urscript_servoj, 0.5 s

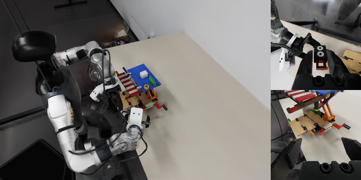R joints -4 -65 -1 -4 46 19 57, 289 -188 130, 50 76 -42, 83 -55 0, 81. L joints -105 13 -66 5 -9 15 -74, 210 -150 211, 9 -43 -90, -17 88 -44, 25. Camera 117 -545 792, 26 58 -77, 92 -40 0
servoj([-0.0627, -1.1289, -0.0138, -0.0667, 0.7959, 0.3286, 0.9898]) # right
rq_move(4) # right
servoj([-1.8385, 0.2218, -1.1510, 0.0879, -0.1641, 0.2669, -1.2954]) # left
rq_move(176) # left

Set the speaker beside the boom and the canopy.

rq_move(0) # right
servoj([-1.9577, 0.1629, -1.4206, 0.0412, -0.1228, 0.3005, -1.3305]) # left
rq_move(255) # left
